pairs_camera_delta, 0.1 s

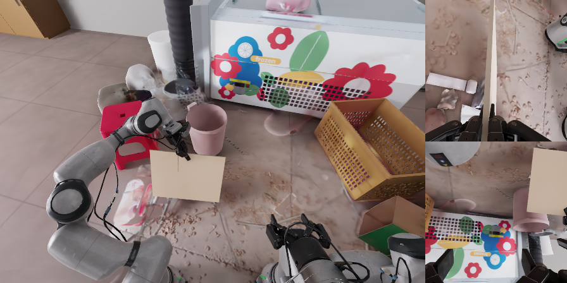R 226 226 562, 0 -31 95, -100 1 0, 89. L -131 88 986, 46 79 40, -2 46 -89, 6. Camera 1117, 0 -64 -77

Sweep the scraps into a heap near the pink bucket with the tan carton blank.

L: position x=+8 y=+12 z=-28 rotation rx=-1.1 ry=+0.7 rz=+1.3 grip=-6
